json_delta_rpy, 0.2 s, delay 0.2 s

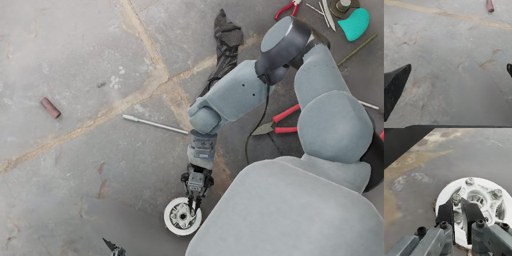R 159 -32 61, -39 74 -54, 88 48 3, 10. L 304 211 234, 81 -12 -58, -14 -99 1, 101. Camera 109 41 1453, 14 -19 -97, -81 -59 0

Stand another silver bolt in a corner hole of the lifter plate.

{"right": {"grip": 0.21}}
